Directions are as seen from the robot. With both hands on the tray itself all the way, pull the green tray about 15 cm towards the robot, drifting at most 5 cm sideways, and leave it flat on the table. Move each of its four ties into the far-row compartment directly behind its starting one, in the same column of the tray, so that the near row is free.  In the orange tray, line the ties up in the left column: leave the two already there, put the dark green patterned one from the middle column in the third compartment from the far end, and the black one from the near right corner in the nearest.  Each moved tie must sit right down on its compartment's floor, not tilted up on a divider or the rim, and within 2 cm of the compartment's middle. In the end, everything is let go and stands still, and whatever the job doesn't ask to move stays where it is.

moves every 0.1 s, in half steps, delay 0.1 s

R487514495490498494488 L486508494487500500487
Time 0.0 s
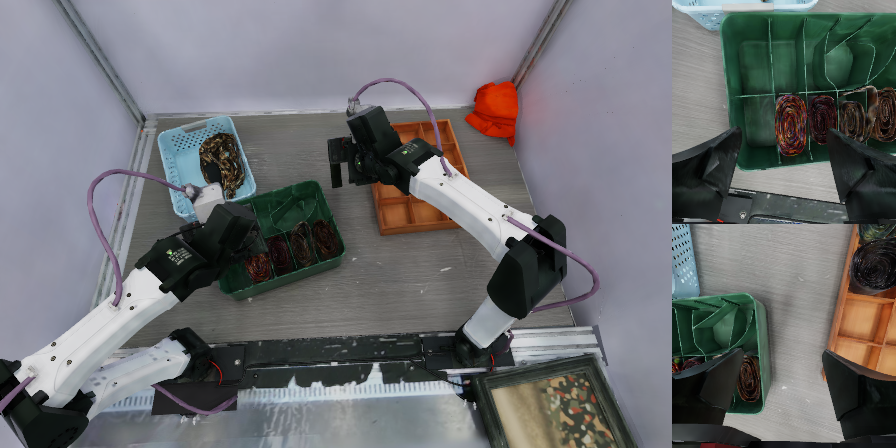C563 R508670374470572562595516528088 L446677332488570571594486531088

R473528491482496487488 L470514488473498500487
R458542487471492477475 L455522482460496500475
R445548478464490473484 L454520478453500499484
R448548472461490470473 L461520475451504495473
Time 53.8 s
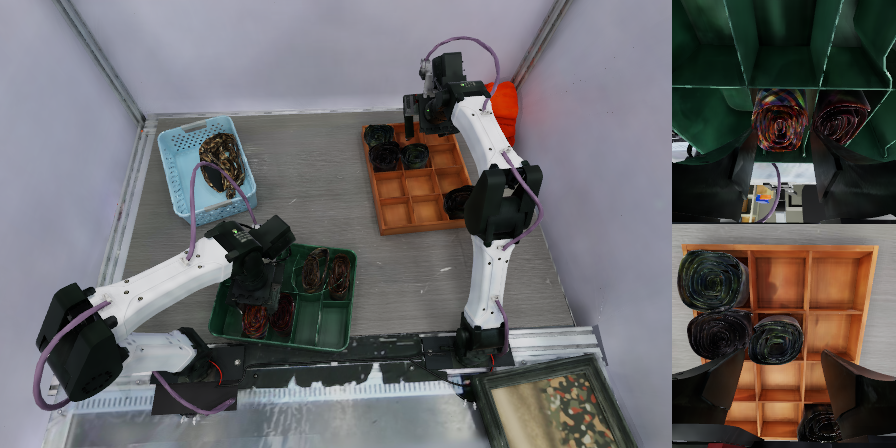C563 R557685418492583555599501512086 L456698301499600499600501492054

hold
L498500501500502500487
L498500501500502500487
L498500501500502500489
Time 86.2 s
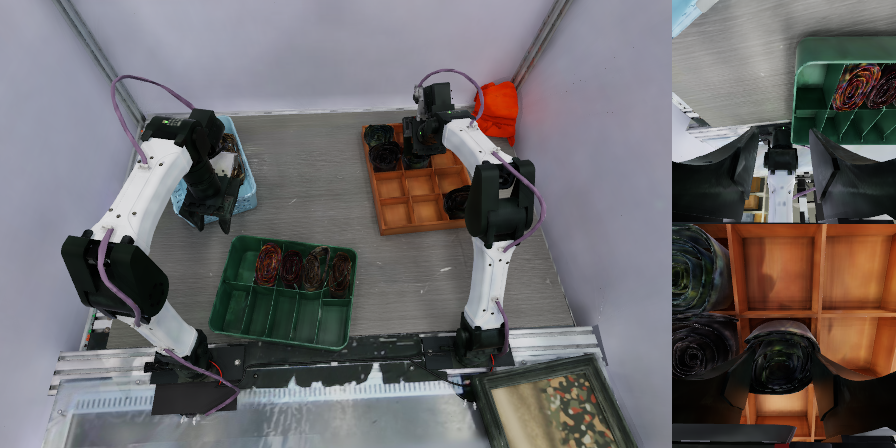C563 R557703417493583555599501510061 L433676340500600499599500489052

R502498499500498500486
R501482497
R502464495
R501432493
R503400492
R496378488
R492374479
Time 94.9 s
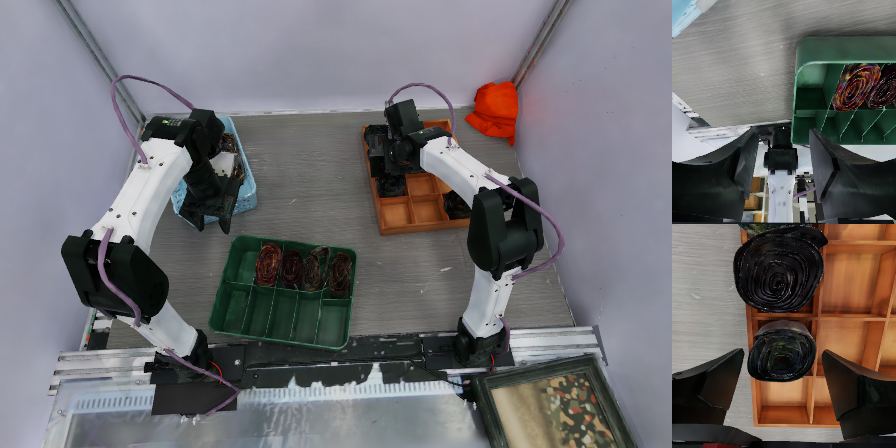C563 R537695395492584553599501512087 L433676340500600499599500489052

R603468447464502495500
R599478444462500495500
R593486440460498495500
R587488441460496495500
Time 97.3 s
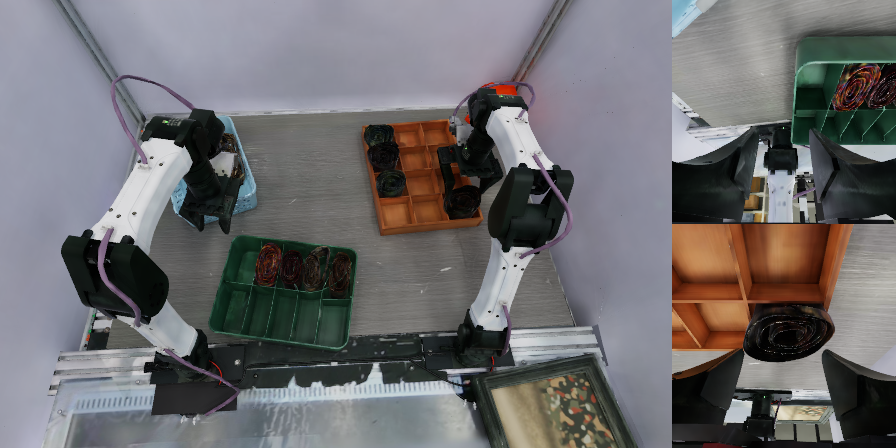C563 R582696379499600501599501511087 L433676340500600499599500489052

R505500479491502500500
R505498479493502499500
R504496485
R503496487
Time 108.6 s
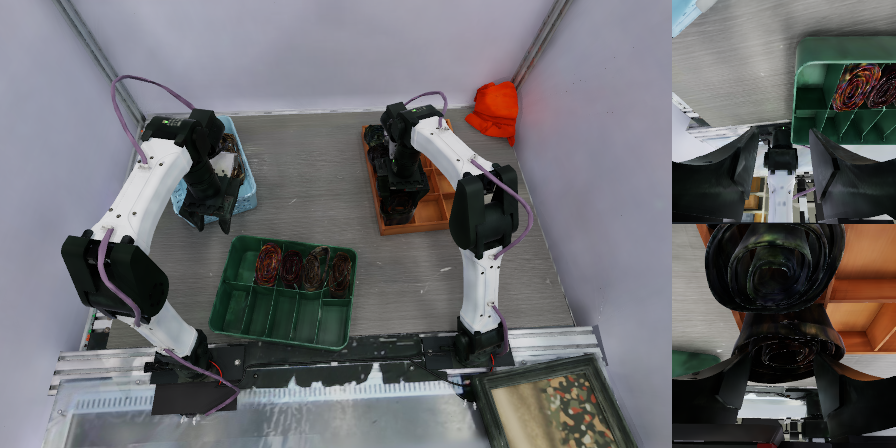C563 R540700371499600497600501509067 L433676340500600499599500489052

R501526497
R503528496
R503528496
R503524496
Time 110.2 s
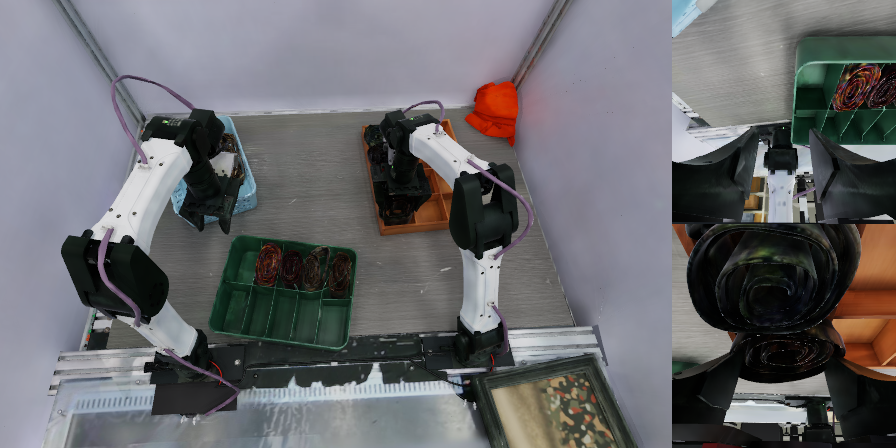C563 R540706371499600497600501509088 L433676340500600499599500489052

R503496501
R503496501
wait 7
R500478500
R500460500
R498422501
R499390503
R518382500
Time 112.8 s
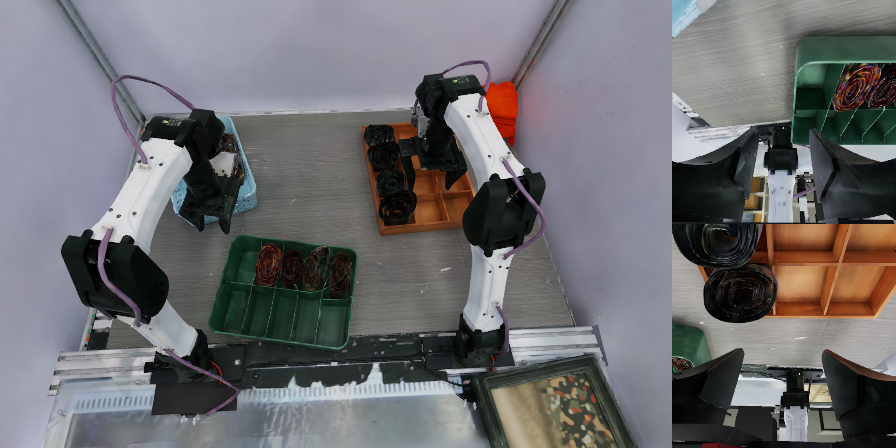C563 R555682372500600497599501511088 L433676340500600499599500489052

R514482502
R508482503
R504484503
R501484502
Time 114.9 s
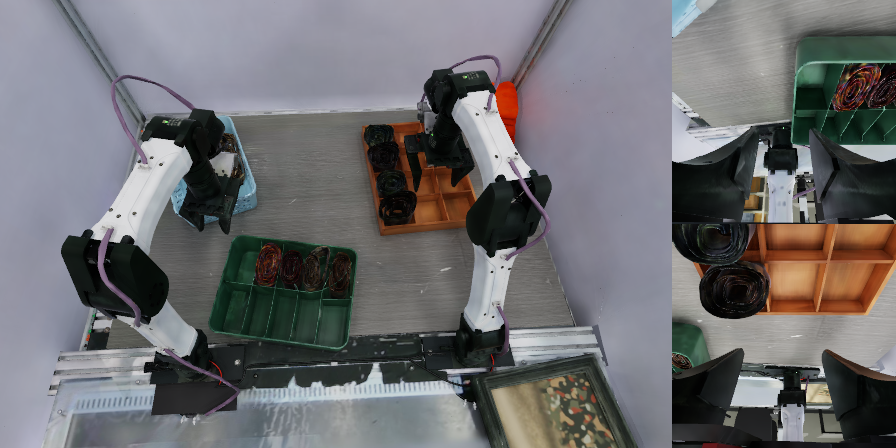C563 R557679373499600499599501510088 L433676340500600499599500489052

hold
hold
hold
hold
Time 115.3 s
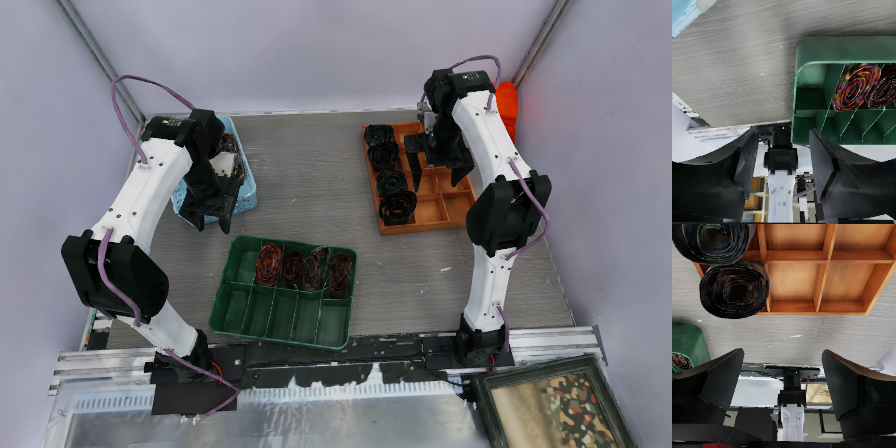C563 R557679373499600499599501510088 L433676340500600499599500489052

done
